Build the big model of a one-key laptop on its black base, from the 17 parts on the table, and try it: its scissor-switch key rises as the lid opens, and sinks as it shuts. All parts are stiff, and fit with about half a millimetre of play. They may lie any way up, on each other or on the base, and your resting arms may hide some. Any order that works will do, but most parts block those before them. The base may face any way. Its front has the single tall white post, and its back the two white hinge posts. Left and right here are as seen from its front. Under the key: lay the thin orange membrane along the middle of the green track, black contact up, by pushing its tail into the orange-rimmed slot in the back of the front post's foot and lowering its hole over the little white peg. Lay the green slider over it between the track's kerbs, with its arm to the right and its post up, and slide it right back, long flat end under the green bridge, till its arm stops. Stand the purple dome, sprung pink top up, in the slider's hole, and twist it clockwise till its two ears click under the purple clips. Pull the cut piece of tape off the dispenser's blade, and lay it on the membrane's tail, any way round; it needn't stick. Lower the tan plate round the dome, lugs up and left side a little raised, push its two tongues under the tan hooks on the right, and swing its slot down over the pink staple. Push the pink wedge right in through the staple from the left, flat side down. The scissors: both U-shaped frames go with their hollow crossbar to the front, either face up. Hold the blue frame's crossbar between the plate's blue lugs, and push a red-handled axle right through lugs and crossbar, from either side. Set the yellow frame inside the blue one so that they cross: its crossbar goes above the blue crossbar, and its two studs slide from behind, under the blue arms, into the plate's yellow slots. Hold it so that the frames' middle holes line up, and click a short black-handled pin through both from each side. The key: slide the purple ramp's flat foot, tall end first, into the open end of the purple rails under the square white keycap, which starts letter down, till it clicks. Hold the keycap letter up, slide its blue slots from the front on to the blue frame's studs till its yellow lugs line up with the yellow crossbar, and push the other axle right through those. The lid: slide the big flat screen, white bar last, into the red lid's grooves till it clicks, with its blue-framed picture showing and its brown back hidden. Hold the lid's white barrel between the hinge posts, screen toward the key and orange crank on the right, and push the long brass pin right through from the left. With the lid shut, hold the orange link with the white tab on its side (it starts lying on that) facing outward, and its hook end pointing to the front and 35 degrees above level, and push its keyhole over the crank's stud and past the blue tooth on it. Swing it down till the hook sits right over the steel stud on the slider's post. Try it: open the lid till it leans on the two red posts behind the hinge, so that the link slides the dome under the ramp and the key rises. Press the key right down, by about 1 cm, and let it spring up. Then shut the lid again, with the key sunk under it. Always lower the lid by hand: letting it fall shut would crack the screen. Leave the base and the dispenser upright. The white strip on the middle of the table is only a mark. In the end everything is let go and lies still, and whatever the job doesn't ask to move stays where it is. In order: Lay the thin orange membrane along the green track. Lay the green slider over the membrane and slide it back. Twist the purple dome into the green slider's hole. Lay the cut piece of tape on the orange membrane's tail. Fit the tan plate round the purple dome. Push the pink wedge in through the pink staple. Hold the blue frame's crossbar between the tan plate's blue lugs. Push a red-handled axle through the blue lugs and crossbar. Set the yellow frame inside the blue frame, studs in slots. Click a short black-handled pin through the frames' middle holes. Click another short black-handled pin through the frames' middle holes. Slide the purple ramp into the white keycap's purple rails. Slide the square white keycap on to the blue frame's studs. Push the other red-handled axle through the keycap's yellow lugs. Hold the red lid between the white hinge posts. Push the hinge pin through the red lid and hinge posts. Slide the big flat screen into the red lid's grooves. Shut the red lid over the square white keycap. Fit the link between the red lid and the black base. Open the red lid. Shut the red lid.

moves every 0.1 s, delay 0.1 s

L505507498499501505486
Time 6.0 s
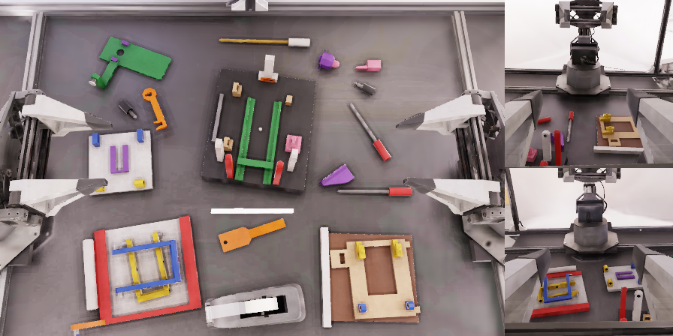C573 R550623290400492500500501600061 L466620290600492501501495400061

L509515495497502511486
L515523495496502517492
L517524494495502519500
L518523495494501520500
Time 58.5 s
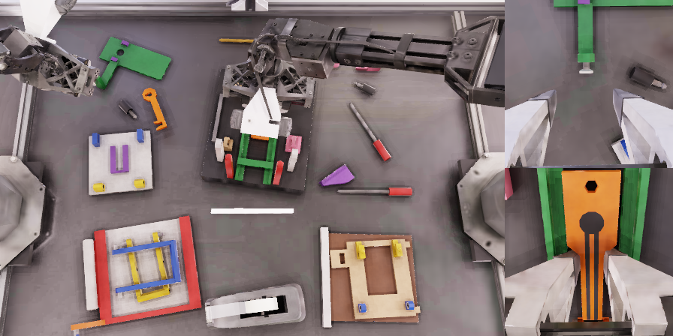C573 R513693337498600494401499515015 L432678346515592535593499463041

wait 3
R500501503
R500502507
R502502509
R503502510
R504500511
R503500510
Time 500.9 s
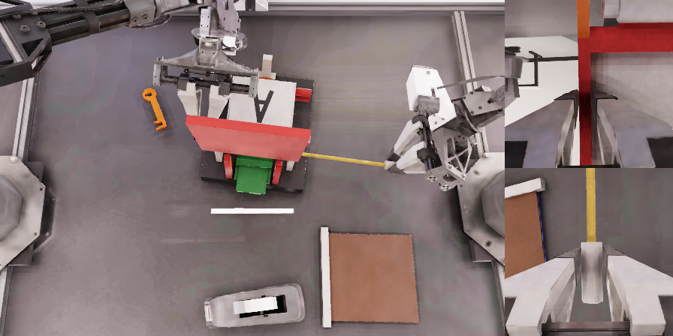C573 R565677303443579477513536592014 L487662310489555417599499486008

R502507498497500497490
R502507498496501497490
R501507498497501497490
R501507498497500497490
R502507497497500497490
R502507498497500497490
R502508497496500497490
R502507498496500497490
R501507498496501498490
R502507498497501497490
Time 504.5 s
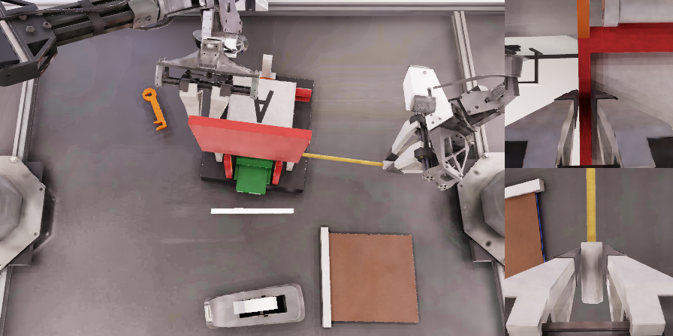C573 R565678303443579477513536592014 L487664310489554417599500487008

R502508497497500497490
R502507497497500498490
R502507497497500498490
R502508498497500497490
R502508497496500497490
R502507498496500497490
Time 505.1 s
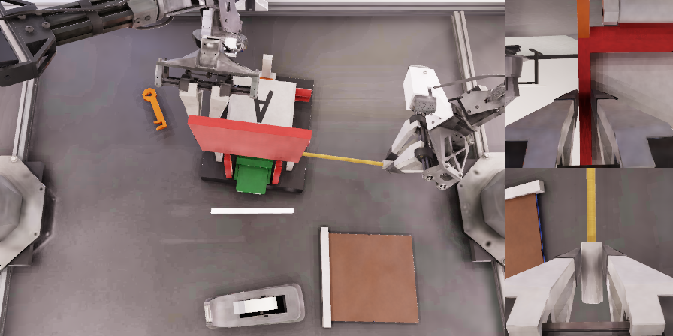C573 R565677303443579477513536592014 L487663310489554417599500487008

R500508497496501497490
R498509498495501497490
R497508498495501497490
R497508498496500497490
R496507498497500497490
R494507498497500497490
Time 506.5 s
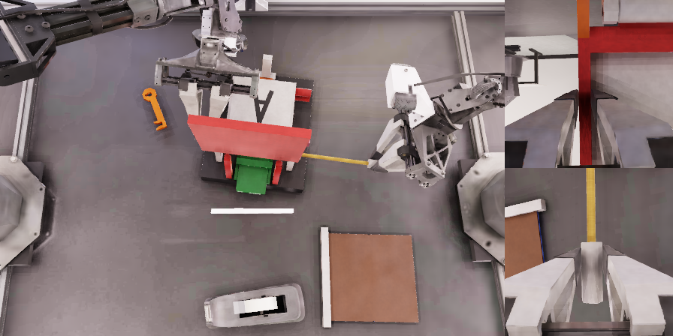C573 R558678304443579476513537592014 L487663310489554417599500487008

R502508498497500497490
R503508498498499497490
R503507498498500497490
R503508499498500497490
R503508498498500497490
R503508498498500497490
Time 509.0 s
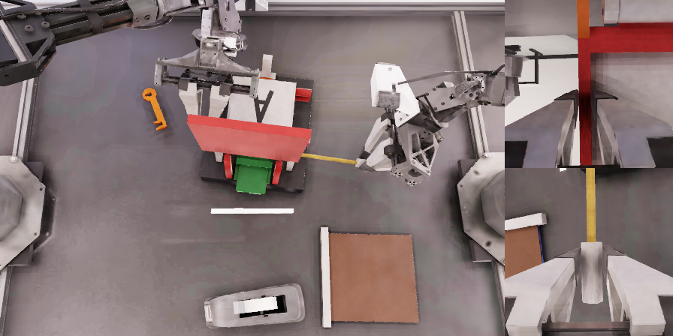C573 R554678304444579475513538592014 L487663310489554417599500487008

R484508501498501497490
R481507502498501498490
R479506504 L501502500
R500500500500500500490 L501503500
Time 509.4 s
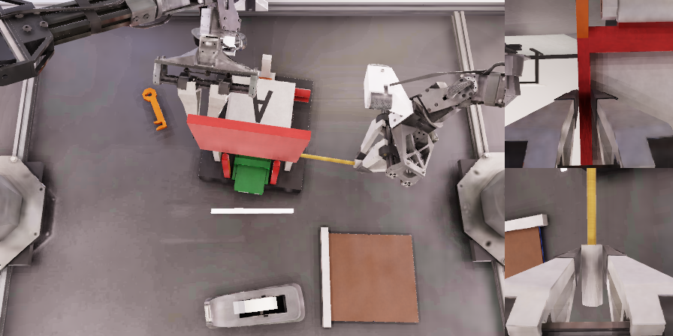C573 R551678304445580475513538592014 L487663310488554417599500486008

R500500500500500500490 L501502499
R505501499 L501502500
R503504499
R503504498
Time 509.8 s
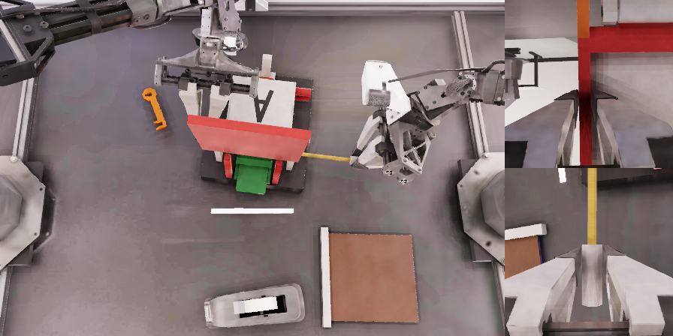C573 R551677305444580476513537592014 L487663310489555417599499487008

R499506498497500498507
R495507498497501498500
R493507499497501498500
R491507499497500498500
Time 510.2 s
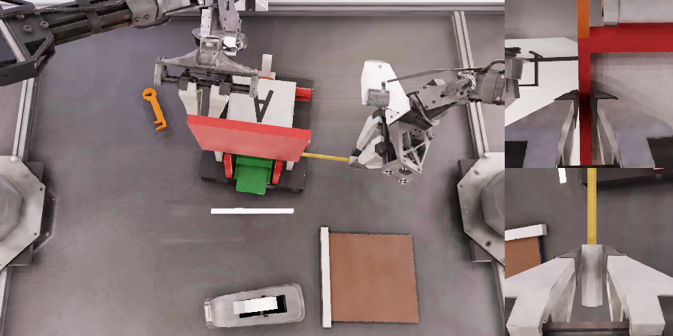C573 R550677305444579476513537592014 L487663310489555417599500487008

R491507499497500498500
R491506499
R491506499
R491507499498499499500
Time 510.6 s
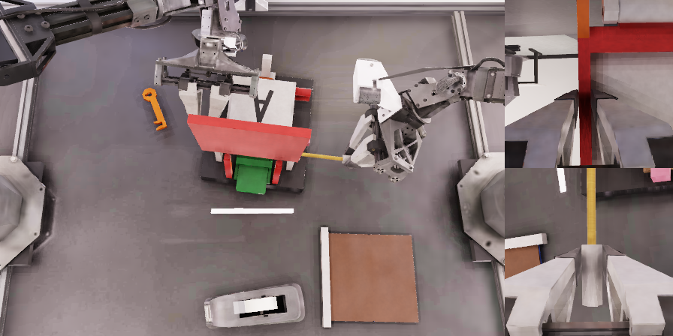C573 R547677305444579475513538592014 L487663310489554417599500487008

R491507499
R491507500
R492507499
R492507499
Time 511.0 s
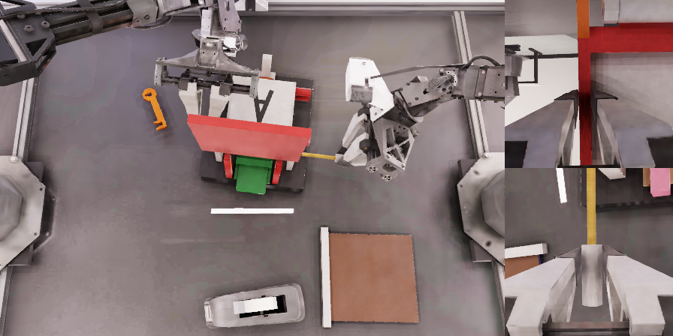C573 R544677306444579475512538592014 L487663310489554416599500487008

R492507499
R492507500
R495508499
R497507498
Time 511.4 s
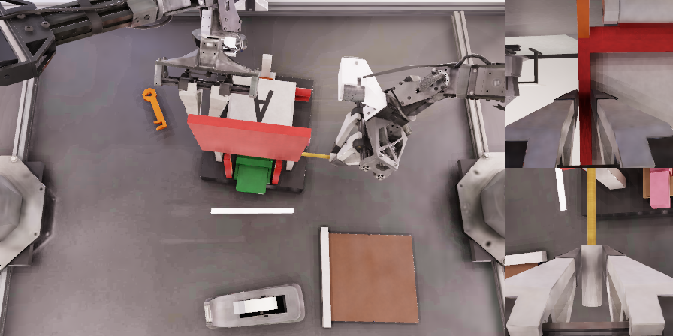C573 R542677306444579475512538592014 L487663310489554417599500487008

R499506499
R501505499
R501506498
R501506499
R500506499
R501506499
R500505499
R501506499
R501506499
R501506499
R501506499
R501506499
R501506499
R500505499
R501505499
R501506499
R497506500499501499500
R492507501
R491507501
R491507501
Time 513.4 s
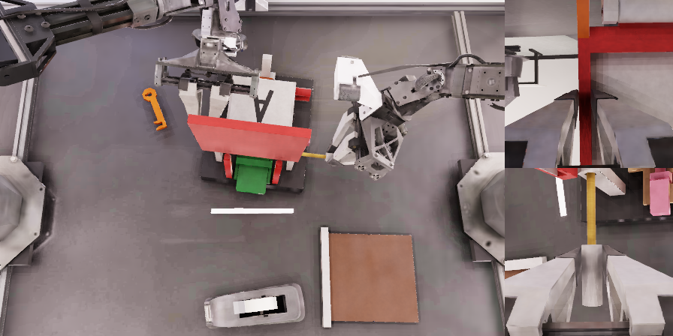C573 R540678307443578475512538592014 L487663310489554417599500487008

R491507501
R490506501
R490506501499501497500
R491507501
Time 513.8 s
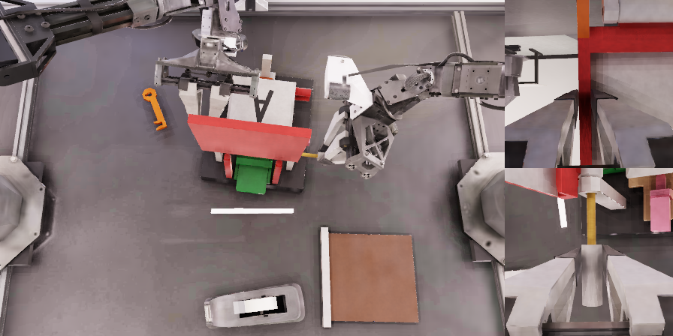C573 R536678307443578475513538591014 L487663310489554417599500487008

R492507501
R492507501
R492507500
R491507501
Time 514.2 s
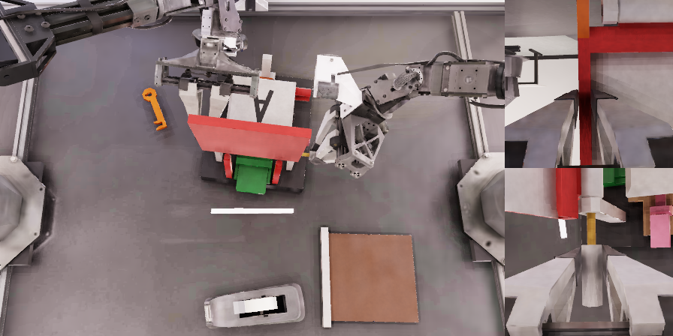C573 R533678307444579475513538591014 L487663310489554417599500487008

R492507501
R492507501
R495507500
R496508500
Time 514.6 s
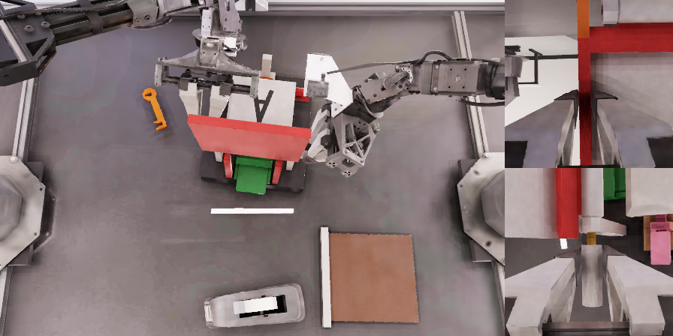C573 R530678308444579475513538592014 L487663310489554417599500487008

R494507500
R496507500
R498507500
R500508499
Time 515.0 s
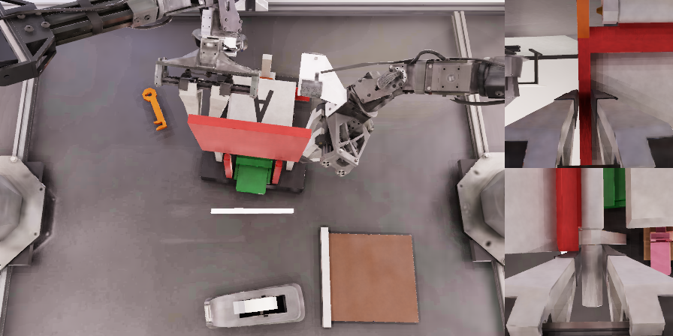C573 R529678308444579475513538592014 L487663310489554417599500487008

R501507500
R502505500500501499500
R502505499
R502505500
R502505499
R502505499
R501505499
R501504499
R501505500
R501504500
R501505500
R501505500
R502505499
R502505499
R502505500
R501504500
R501504499499501499514 L499500498503500500493
R501504499500501499512 L498500495506500500493
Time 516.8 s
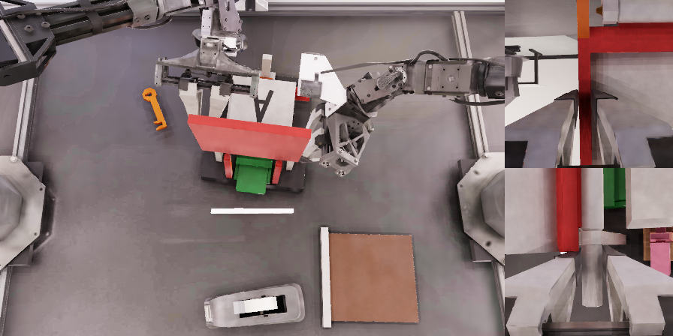C573 R529678308444579476513538592018 L487663310489554417599500487008

R501504499500501499507 L498500495508500500492
R502504498 L498500494508501500492
R503505498 L498500495508501500492
R502505498 L498500495507500500493
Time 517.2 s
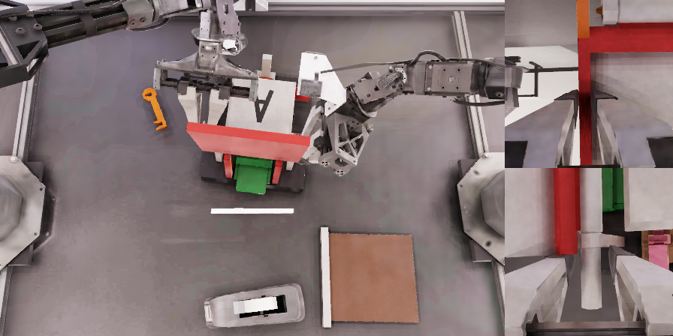C573 R528677308443579476513537592025 L487664309489560421599500486008

R502505499 L498500496505500500492
R503505499 L498499496503500500493
R503505498 L499499498
R503505498 L499499500
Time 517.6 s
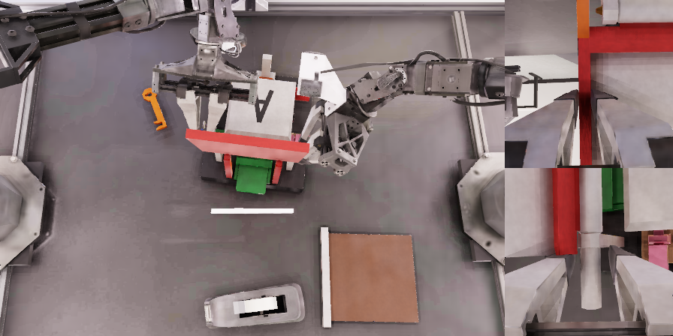C573 R528677308443579476514537592025 L487664308490563423599499487008

R503505499
R503506498
R503506498
R503506498
R503506498
R503506498
R503505499
R503505499
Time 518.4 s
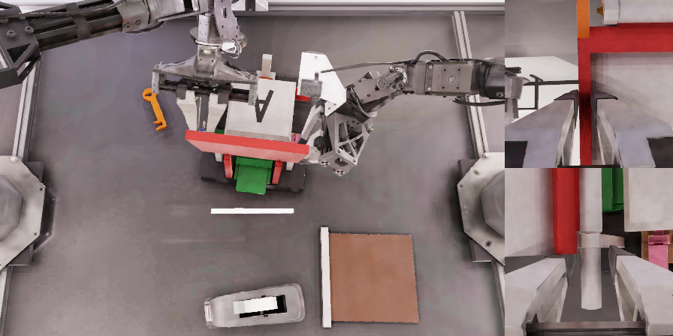C573 R528677308443579477514537592025 L487664308490564424599500487008

R503506498
R503506498
R503506498
R503505498
R503506498
R503506498
R503506498
R509498501498500498500 L500500499500500499520
R516491503498500498500 L501500500499500499519
R523483503499499498500 L501500499499500499515
R528481505
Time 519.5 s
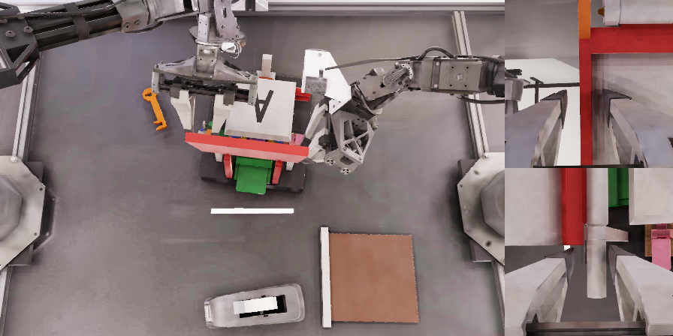C573 R531673309443578475512538592025 L487664309490565424599500487026

R529483500503492497500 L501494507
R529486497506485497500 L503487514499499499500
R532487494508482496500 L500485515497493496500
R535484492508481496500 L498487512495487492500
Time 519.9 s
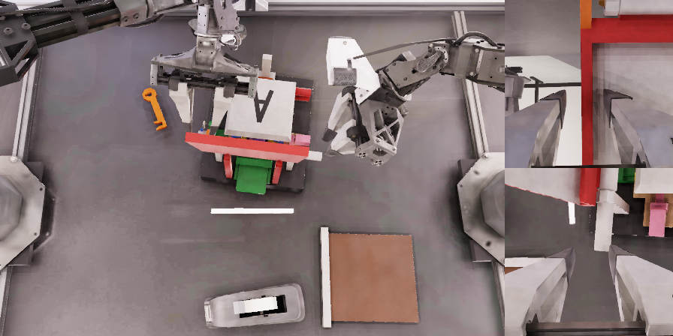C573 R540665308448581473499531595025 L487661312492564424599500489026

R525490495505488497500 L498491506496489493500
R523492490505488496500 L497492501495488492500
R526492484506484496500 L496493496494486491500
R521495486505487496500 L497494497495489492500
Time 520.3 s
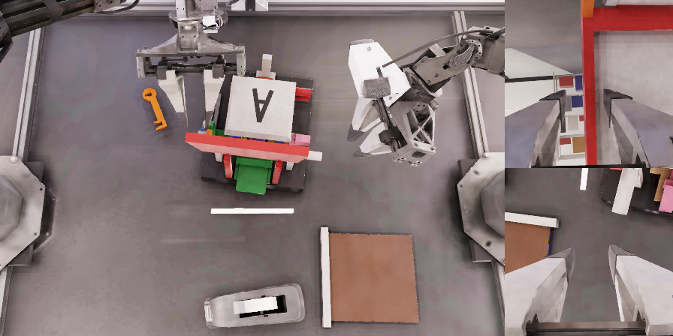C573 R549659305454584472483523596025 L485657313509560421600492506026

R517498481505486496500 L496494498495487492500
R516500478506484495500 L496494497494485491500
R515500472507481495500 L495492497494482489500
R512502470508480495500 L494492497493481489500
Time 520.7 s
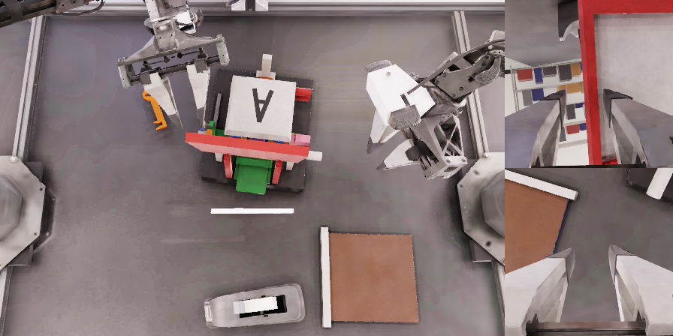C573 R554656297462588471466516593025 L484655312529555421596484524026

R508504467508480496500 L495492497493480489500
R506505465508481496500 L496494496492480489500
R504506463508481496500 L496493496492480489500
R503507463509480496500 L497493496492480489500
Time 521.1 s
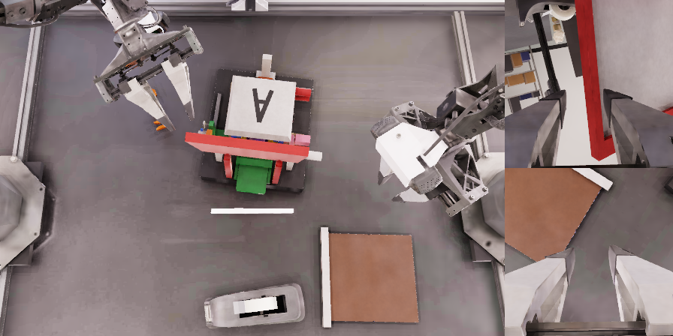C573 R557656285472592473445508583025 L481651311553544428585475547026

R500509464509480496500 L498494496493480490500
R497510467509481496500 L498494496493480490500
R493514471509480496500 L499495495492480490500
R491517474509480497500 L500495495492479490500
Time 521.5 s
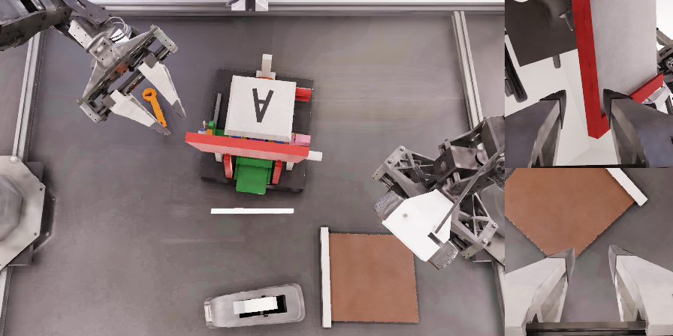C573 R557658273481595477426501567025 L480647309573532440568470567026

R488522477510480497500 L500495493492480490500
R486525479510480497500 L501496492492480490500
R483529483510480496500 L501496491492481490500
R480531487510480497500 L501496491492481491500
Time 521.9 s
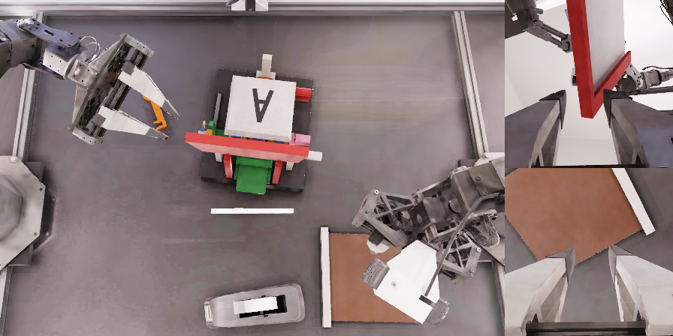C573 R553665266489598484412497547025 L479643306589517458546468583026

R478535490510480497500 L501496492492481491500
R479535492509480497500 L500498493492481492500
R485526495507487497500 L501502497493487496500
R487522496506489498500 L501504498494490497500
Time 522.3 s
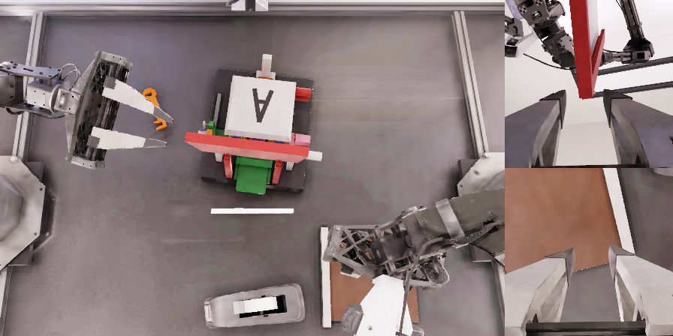C573 R546675263494600493404496526025 L479640303597505475525470592026

R488520496505489498500 L501506500495491498500
R488521496505489498500 L501506499496492499500
R490518497505491499500 L501508498496493500500
R494513497503494499500 L501508499497495500500
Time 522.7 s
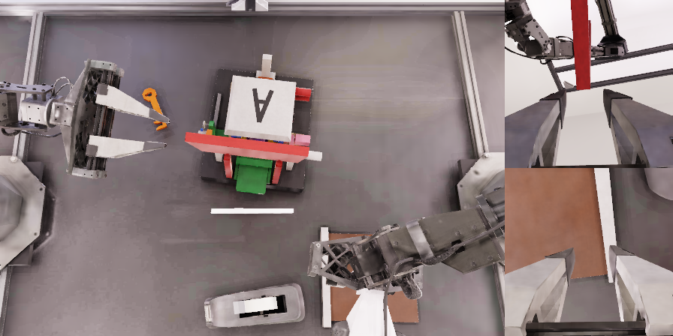C573 R542681262496600497401496514025 L479638303599499485514472595026

R495511498502495499500 L502510500497497501500
R495510498503495499500 L502510502498499502500
R495511499503495499500 L502511502499500503500
R495510498503495499500 L502511501499500503500
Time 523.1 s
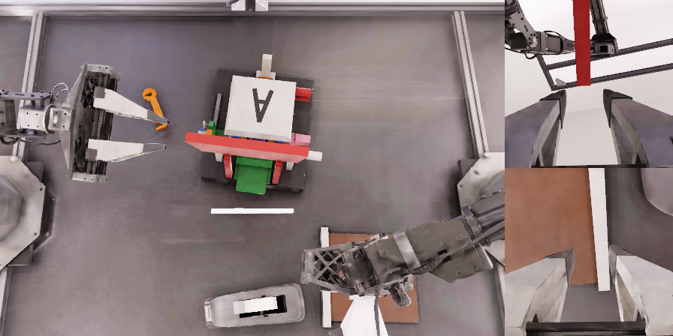C573 R540684261496600499400496509025 L479638302599498486513473595026

R495511498503495499500 L502510503498499502500
R496509498502496499500 L502509504
R499507499501498499500 L502510504498499502500
R501505501 L502510503499499503500
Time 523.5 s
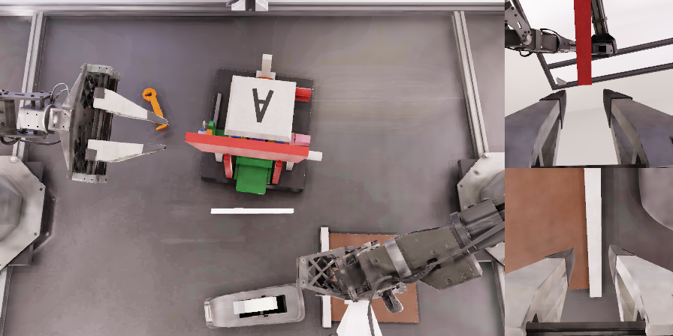C573 R539685261497600501400497505025 L479638302599497486513473595026

R500504501 L502510503499499503500
R501504501 L502511503499499503500
R501504502 L502510503
R501504502 L502511503498499503500
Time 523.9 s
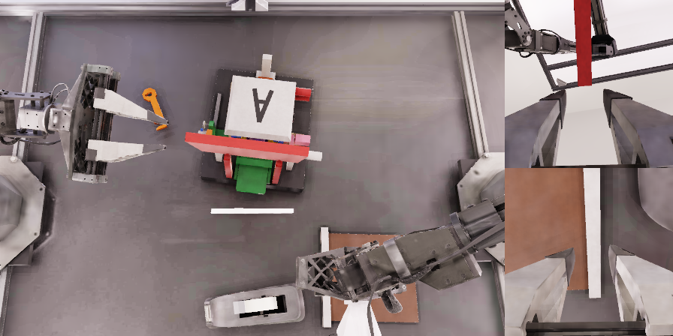C573 R539686261497600501400497505025 L479638302599498487512473595026

R501504502 L502510503
R502504501 L502511503499499503500
R501504501 L502510503
R501504502 L502510503
R501503501 L502510503
R501504502 L502511503
R501503502 L502511502
R501504502 L502511503498499503500
R501503502 L502511503498499502500
R501504502 L502509503
R501504502 L502510503
R501503501 L502512502499500503500
R501503501 L502511502499500503500
R501504502 L502511503498499503500
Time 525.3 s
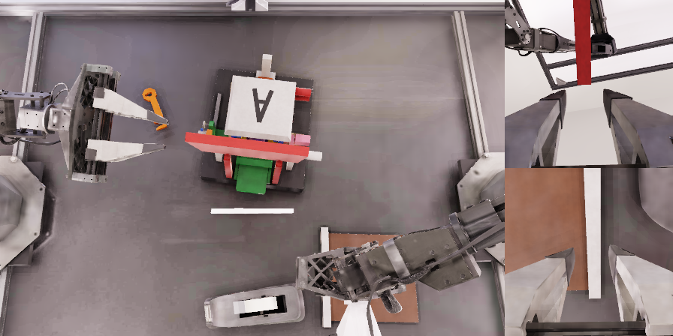C573 R539686261497600501400497505025 L479638302599498486513473595026

R500503501 L502510504499499503500
R500503501 L502511503498499503500
R501503502 L502510504498499502500
R501503501 L502510503
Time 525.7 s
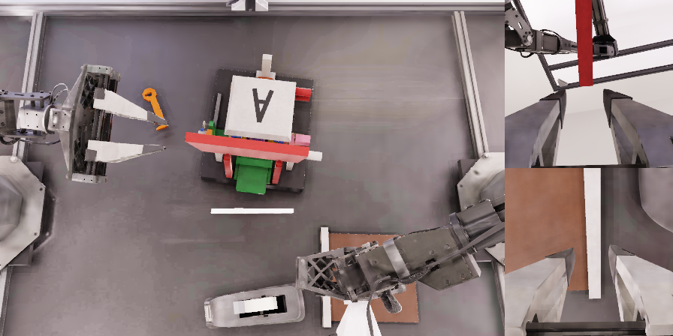C573 R539686261497600501400497505025 L479638302599498486513473595026

R501503501 L502510503
R500503502 L502510504498499503500
R501503501 L502511504499499503500
R502511504501500498500 L510514504499499503500
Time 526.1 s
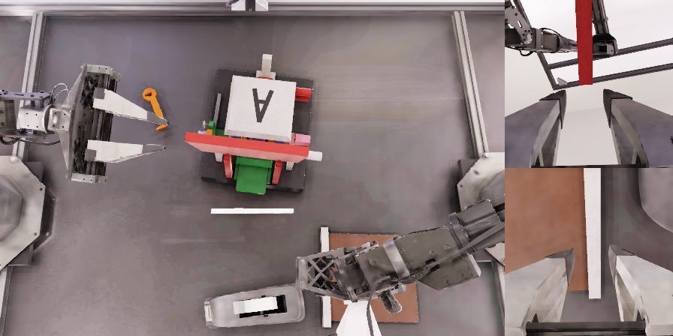C573 R539686261497600501400497505025 L479638302599498486513473595026

R503520505500500497500 L517517505499498504500
R503528506501500497500 L520515503499499504500
R504530506 L519511500499499503500
R505524506 L514508501
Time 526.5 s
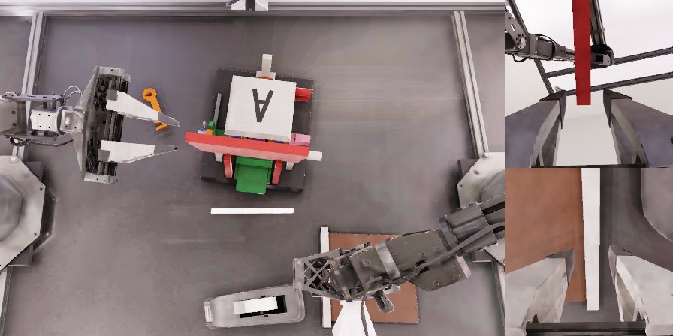C573 R538692261497600501400497504025 L483641303599500487512474596026

R505519505 L513508501
R504518505 L514508501
R505518505 L515507501
R505517506 L515507499
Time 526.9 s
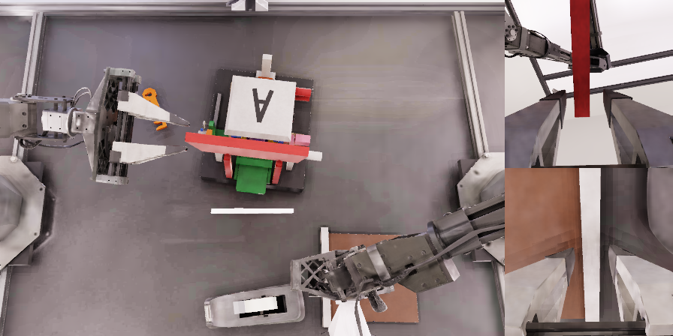C573 R538697261497600501400497504025 L486641303599500488512474596026

R506516505 L511507500
R506516506501501498500 L507507501
R506511506 L505507501
R506509505502501498500 L503507501
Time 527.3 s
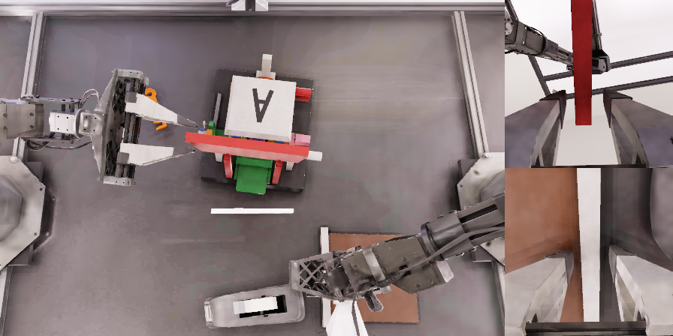C573 R537699261497600501400497504025 L488641302599500488512475596026

R507509505502501497500 L502507500500501502500
R505508503501500498500 L502507500
R504506500 L502508500
R504506501 L502507502
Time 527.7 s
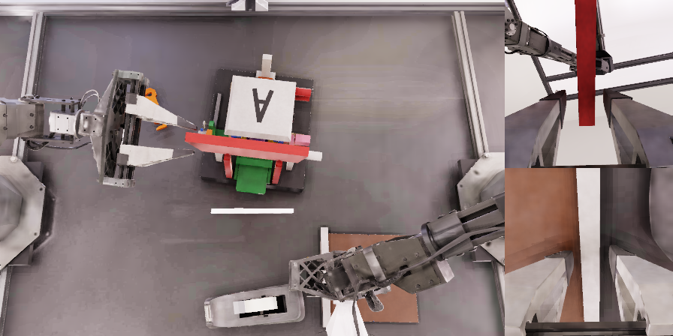C573 R537699261497600501400497504025 L488641301599501487513474596026

R504506502 L502506501
R504506501 L502507503
R504506502 L503507503
R504506502 L503507503
R504506502 L503507503
R504507501 L503507503
R504506501 L503507503
R504506501 L503507503
R503505502 L503507503
R504505501 L503507503
R503505502 L503506503
R504505502 L503507502
R504505501 L503507502
R504506501 L503507503
R505509502 L503506503499499500474
R506511503 L503505504499498500474
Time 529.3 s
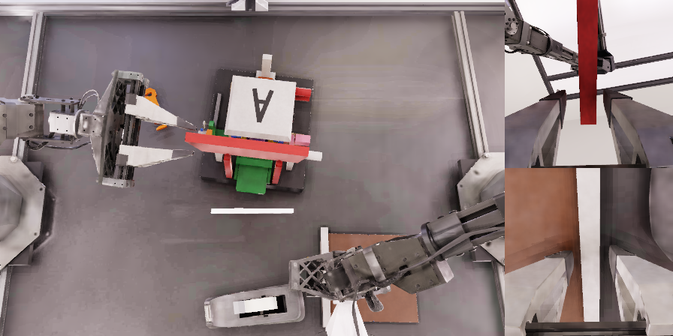C573 R537699261497600501400497504025 L488640301599500486513474596014

R506511503 L503506504499499501486
R507511503 L503507503500499501489
R506510503 L503507503500499501489
R507511504501500497500 L503507502500499501489
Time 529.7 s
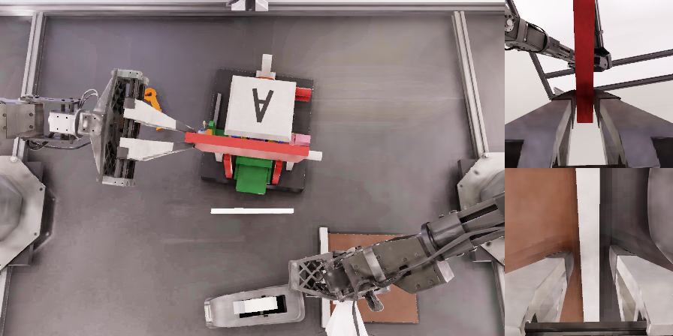C573 R537699261496600501400496504026 L488640302599499487512475596012

R507511503 L503507502
R506510502 L502506501
R504507500501500499500 L501506501
R503507500 L502506500
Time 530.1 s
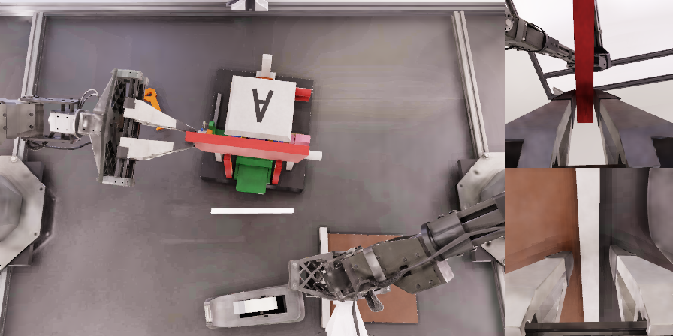C573 R537699261496600501400496504026 L488640302599499487512475596012

R504508500 L502505501
R504508500 L502505501
R505508501 L501506502
R504507500 L501506501
R504508501 L502506501
R505508501 L502506501
R504507500 L501506501
R505508501 L502505501
R505508501 L502505501
R504508500 L502506501
R504508501 L502506501
R504507500 L501506501
R504508500 L502505501
R504508501 L502506501
R505508501501501498474 L502503509494501502509
